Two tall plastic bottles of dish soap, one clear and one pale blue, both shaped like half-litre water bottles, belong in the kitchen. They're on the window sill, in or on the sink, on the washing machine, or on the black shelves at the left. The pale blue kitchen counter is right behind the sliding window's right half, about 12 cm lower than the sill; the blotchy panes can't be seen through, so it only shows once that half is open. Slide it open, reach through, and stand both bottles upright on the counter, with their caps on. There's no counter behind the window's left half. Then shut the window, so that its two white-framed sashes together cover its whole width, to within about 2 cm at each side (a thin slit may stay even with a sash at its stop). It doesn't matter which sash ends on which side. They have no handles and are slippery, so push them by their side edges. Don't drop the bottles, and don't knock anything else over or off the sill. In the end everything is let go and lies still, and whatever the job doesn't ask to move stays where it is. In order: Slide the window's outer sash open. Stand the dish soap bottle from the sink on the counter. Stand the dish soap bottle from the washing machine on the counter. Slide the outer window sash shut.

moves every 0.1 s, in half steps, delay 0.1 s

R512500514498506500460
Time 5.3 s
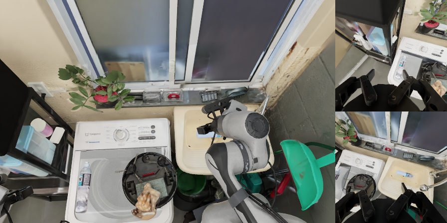C561 R545707346484589543594500535089e580659201 L363707279485589543594499535088e431659146

R522498527496510497460
R548496559493522495460
R573490589491532493460
R602486623487544488460
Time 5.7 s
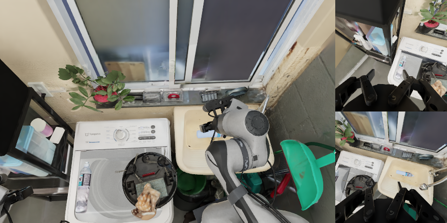C561 R550707352489590542597500526053e576652207 L363707279485589543594499535088e431659146

R619486648482552485460
R629486663480558485460
R632486672478560485461
R634482674488550486470
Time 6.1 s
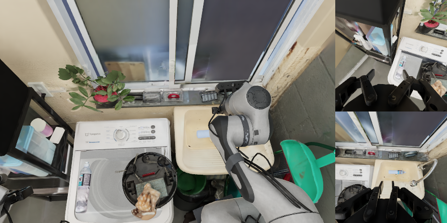C561 R566705368502593537600497502021e569641223 L363707279485589543594499535088e431659146

R636478672498540488479
R639470664516526490488
R644462655527516494500
R650456644535510495500
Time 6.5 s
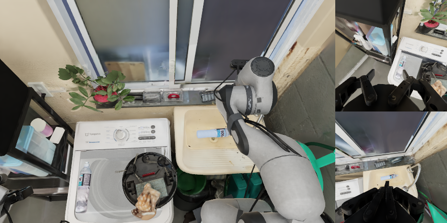C561 R585702392512591540599494485000e565633246 L363707279485589543594499535088e431659146

R653452634539506495500
R649450632541502496500
R647452633541500496500
R645454635539500495500
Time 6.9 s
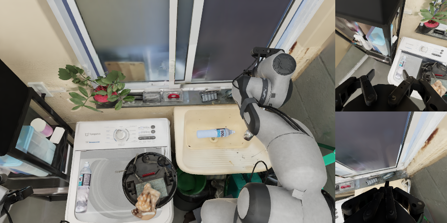C561 R610695412515578561598497480000e568632261 L363707279485589543594499535088e431659146

R642454639539500495500
R631456635537500493500
R622458628535500493500
R602462613529500492500
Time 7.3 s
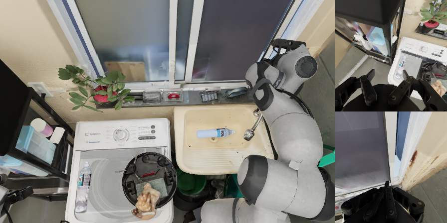C561 R629690428515565574598502479000e570634276 L363707279485589543594499535088e431659146

R587466599525500491500
R568470578519500491500
R556474560515500492500
R539478542509500493500
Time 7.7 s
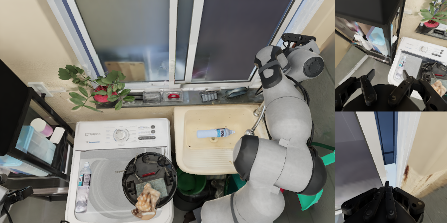C561 R637688437516558580598502478000e570636286 L363707279485589543594499535088e431659146

R524482528505500495500
R514484518505498497500
R508486513
R507488509
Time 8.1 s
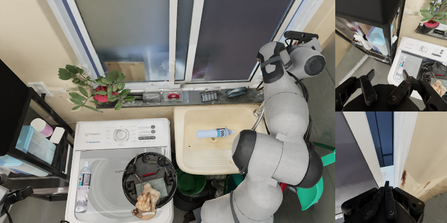C561 R639687440517557581598502478000e571638289 L363707279485589543594499535088e431659146

R507488509
R505492507
R503496506
hold
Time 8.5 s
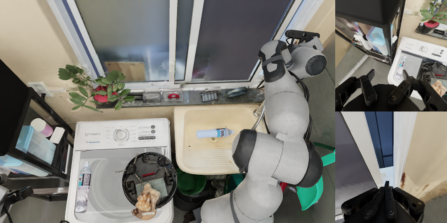C561 R640686441517556581598501479000e571638290 L363707279485589543594499535088e431659146

hold
hold
hold
hold
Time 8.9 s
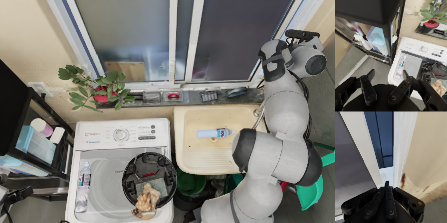C561 R640686441517556581598501479000e571639291 L363707279485589543594499535088e431659146

hold
R500508512
R502518527
R508530547
R511540564
R506538559
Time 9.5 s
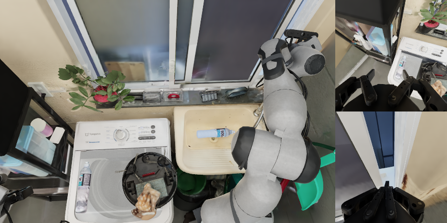C561 R640689445516556581598502479000e571640294 L363707279485589543594499535088e431659146

R501530551
R487514533500498498500
R477500519500494498500
R471492508502492498500
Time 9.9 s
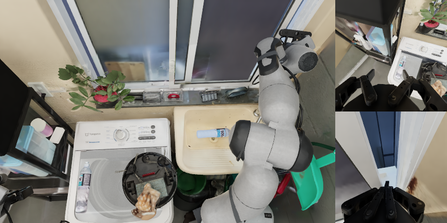C561 R640694451516557581598500480000e572643300 L363707279485589543594499535088e431659146

R459492504502488498500
R435492503502480500500
R413492504500472502500
R382492504500462502500
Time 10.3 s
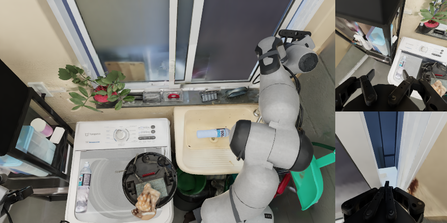C561 R640693451514555582599498484000e572643300 L363707279485589543594499535088e431659146

R354492504499456504500
R314492505497454506500
R275494505493452509500
R237494506490448511500
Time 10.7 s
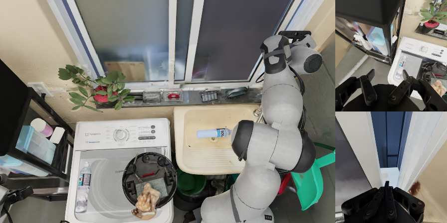C561 R637693451508556583600495494000e573643299 L363707279485589543594499535088e431659146

R206494506490446511500
R188492507488444511500
R180492504489444509500
R183494501488444511500
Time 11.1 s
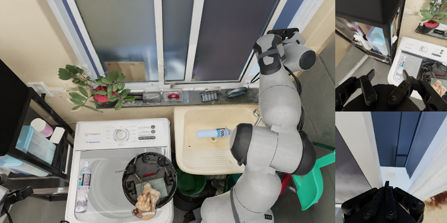C561 R614693452493559580599495512000e571641296 L363707279485589543594499535088e431659146

R500500500500500500500
R500500500500500500500
hold
R484502502
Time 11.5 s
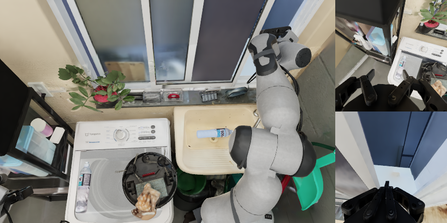C561 R613693452492559580599496513000e570640295 L363707279485589543594499535088e431659146

R486502502
R492502499
R496502499
R496502497
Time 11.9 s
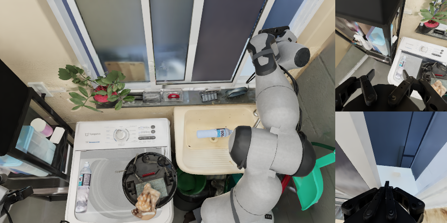C561 R611693452491559580599496514000e570640295 L363707279485589543594499535088e431659146

hold
hold
hold
R503502496
R503502496
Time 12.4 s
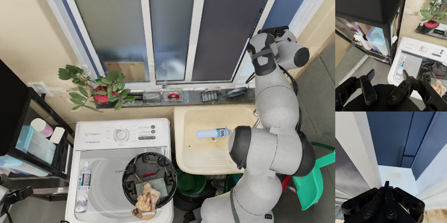C561 R611693453491559580599496514000e570640295 L363707279485589543594499535088e431659146

R497502492501502504500
R490500486503504510500
R482500485503504510500
R476498483503504508500
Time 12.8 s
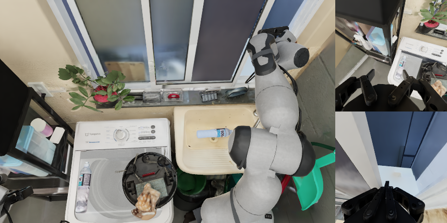C561 R611694452490559580599498513000e570640295 L363707279485589543594499535088e431659146

R464496483501500506500
R452494485501498506500
R437496487501496508500
R421496489501492510500
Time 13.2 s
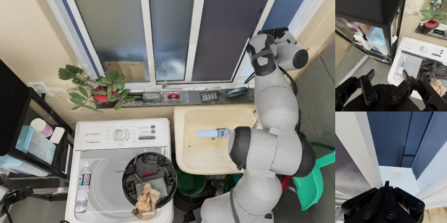C561 R610694452491558581599498512000e569640295 L363707279485589543594499535088e431659146

R405496489498490512500
R389496489498488514500
R372496488498486514500
R356496488498484514500
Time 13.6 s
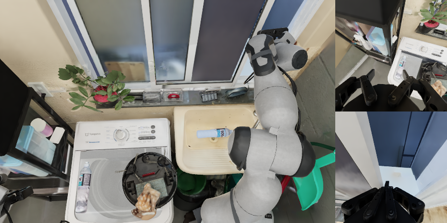C561 R610694452492558581599498511000e569640294 L363707279485589543594499535088e431659146

R340496488498482514500
R324498488496480516500
R304498485496480516500
R290498485496478516500
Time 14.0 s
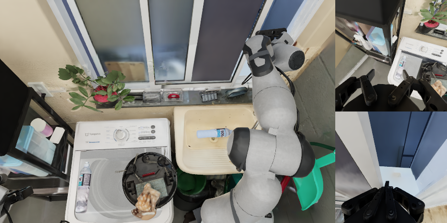C561 R606694452493558581599498510000e568639293 L363707279485589543594499535088e431659146

R282498484496478514500
R278498484496478514500
R280498482496478514500
R282498482494478513500
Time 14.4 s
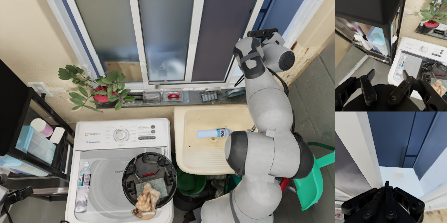C561 R595694451492557582599498511000e566638291 L363707279485589543594499535088e431659146

R285496480494478511500
R289496479494478511500
R291496479496480512500
R291496477496480512500
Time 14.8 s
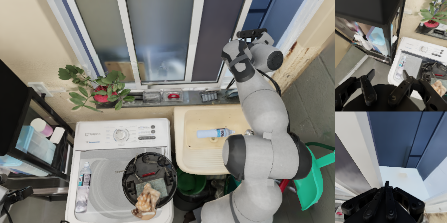C561 R584694451490558581599498513000e564637289 L363707279485589543594499535088e431659146

R291496477496480512500
R291496477494480511500
R291496475494480511500
R291496475494480511500
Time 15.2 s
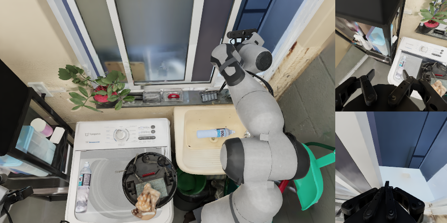C561 R573694451490558581599499514000e562637288 L363707279485589543594499535088e431659146

R294496474497480510500
R294496474497480510500
R296496474497480510500
R300496472497482510500
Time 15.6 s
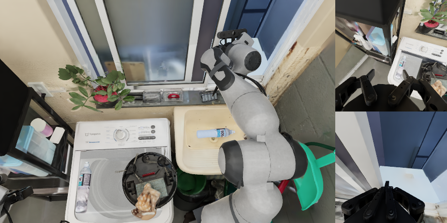C561 R562694450489558581599498515000e560637287 L363707279485589543594499535088e431659146

R312496472497482510500
R324496472497482510500
R344496472497484510500
R360496473495484509500
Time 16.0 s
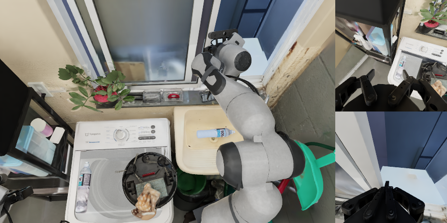C561 R554694450488558581599499516000e559637287 L363707279485589543594499535088e431659146

R372496474495484509500
R379496473497484510500
R379496473497484510500
R379496473497484510500
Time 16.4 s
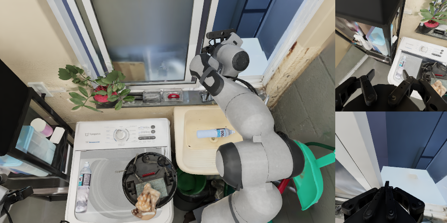C561 R554694450488558581599499516000e559637287 L363707279485589543594499535088e431659146

R379496473497484510500
R379496473497484510500
R366500479497478510500
R353504486497472508500
R332502487497462510500
R312502484496454512500
R298500484496448514500
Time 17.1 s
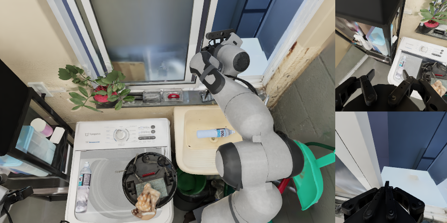C561 R551694450482557580597499523000e559637288 L363707279485589543594499535088e431659146

R290500483498446514500
R295500482498446514500
R302498483498448514500
R321498483500448514500
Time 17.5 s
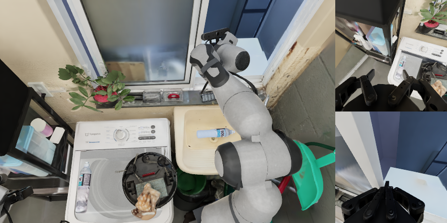C561 R541694451469555577593499538000e559637289 L363707279485589543594499535088e431659146

R337498484500448516500
R347496483502444516500
R345496485502440518500
R341496484503436519500
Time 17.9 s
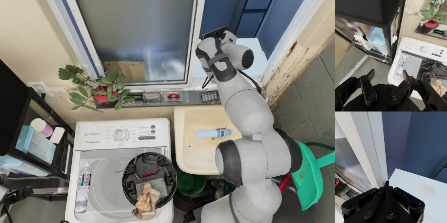C561 R539694451456553573586500552000e560638291 L363707279485589543594499535088e431659146

R337494484503434519500
R332494485503434521500
R329492484503434521500
R327492484503436521500
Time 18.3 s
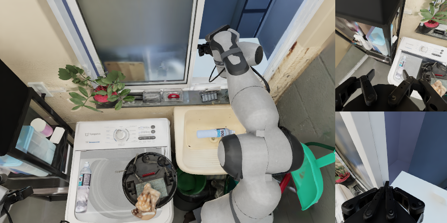C561 R538694452443550565575500566000e562639294 L363707279485589543594499535088e431659146

R327492482503438521500
R327490480503442521500
R330488477503446521500
R500500500500500500500
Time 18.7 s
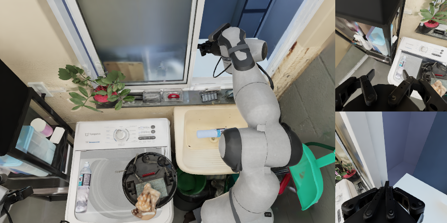C561 R537695452436549559567500574000e564641298 L363707279485589543594499535088e431659146

R500500500500500500500
R507500495
R505498493
R507500493
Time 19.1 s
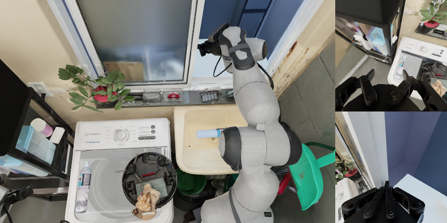C561 R537695453435549558566499575000e564642299 L363707279485589543594499535088e431659146

R507500493
R509498495499492504500
R508498499501482508500
R500498502503472510500
R489496507504466513500
R471494508504468513500
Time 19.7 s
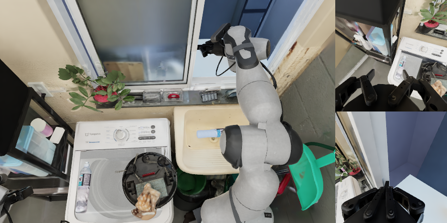C561 R538695451428547551559501581000e565643301 L363707279485589543594499535088e431659146

R455492508504474513500
R439488504502480512500
R428486498500482512500
R418482491500484512500
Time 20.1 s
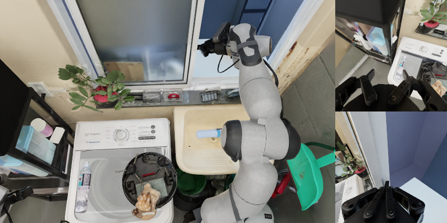C561 R537696452424545546552501585000e567646305 L363707279485589543594499535088e431659146

R405482489500482512500
R405482489500484512500
R395480488500482512500
R385480486500482514500
R381480486500482514500
R377480485500480514500
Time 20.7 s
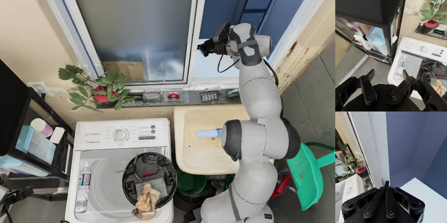C561 R536696452423545546552501586000e567646306 L363707279485589543594499535088e431659146

R375480483498480514500
R369478482498480514500
R371478482498480514500
R366478479498480514500
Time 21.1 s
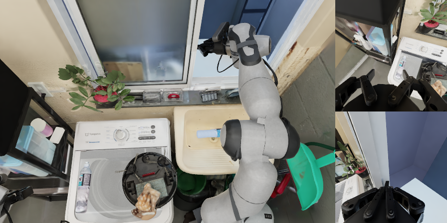C561 R536696453423545545551501586000e567647306 L363707279485589543594499535088e431659146

R362478479498480514500
R364478477498480514500
R364478477498480514500
R366480475498480516500
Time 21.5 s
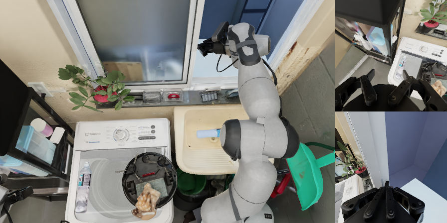C561 R535696453423545545551501586000e567647306 L363707279485589543594499535088e431659146

R366480475498480516500
R368480476498480516500
R368480476498480516500
R368480476498480516500
R368480476498480516500
R384482476498482514500
R402482478498486512500
R440488480499490510500
R476492483499494506500
R506494483499498504500
R534498485500502502500
R551494465492512501500
R562490448484520500500
R571484413472534500500
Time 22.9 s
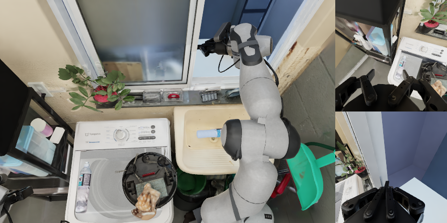C561 R542697451426547547556504583000e567644302 L363707279485589543594499535088e431659146

R576480385460546499500
R574510373452558497540
R571542366448564497540
R564592372446568497540
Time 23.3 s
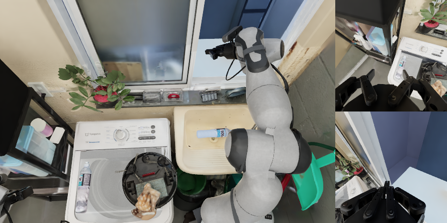C561 R553697440438558553573518566012e567639291 L363707279485589543594499535088e431659146

R559630379444570498540
R560652385442572498540
R562658389442572498540
R563654396442572498540
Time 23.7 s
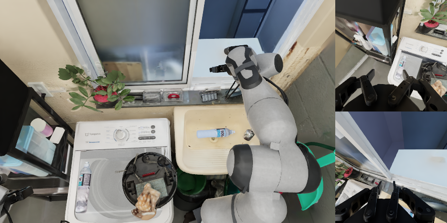C561 R562718425457575551590531530047e565635281 L363707279485589543594499535088e431659146

R562648400444574496536
R561646406444574496527
R559646411444574496518
R557650421446574497510
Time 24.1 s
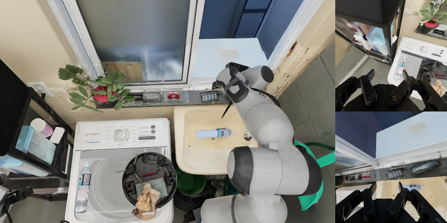C561 R572744408477591534593531481082e566635283 L363707279485589543594499535088e431659146

R560656434446574495500
R560666446462580499500
R557672455478586499500
R550680460492588499500
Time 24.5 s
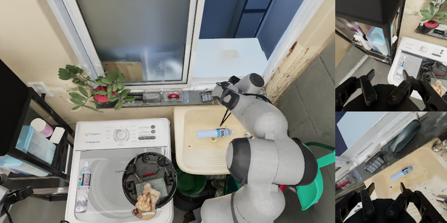C561 R580765400487597522580524445083e566638290 L363707279485589543594499535088e431659146

R542682461496590499500
R533682466500590500500
R530680474500588500500
R527668481502582500500
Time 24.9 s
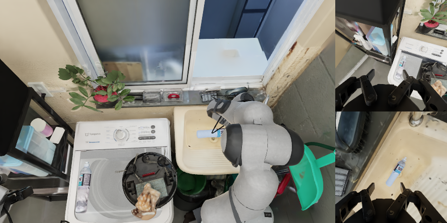C561 R586792394498597523549521416083e566646304 L363707279485589543594499535088e431659146

R522658487502576500500
R519632497502566502500
R518612504504558503500
R514582512504544503500
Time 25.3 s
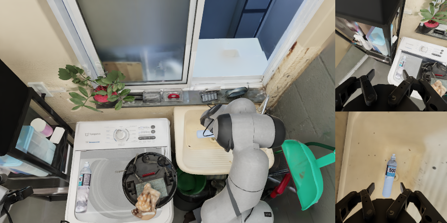C561 R590815389508597521517520404083e565658319 L363707279485589543594499535088e431659146

R510560514504534503500
R506536515505524505500
R500516514505516505500
R498506512505512505500
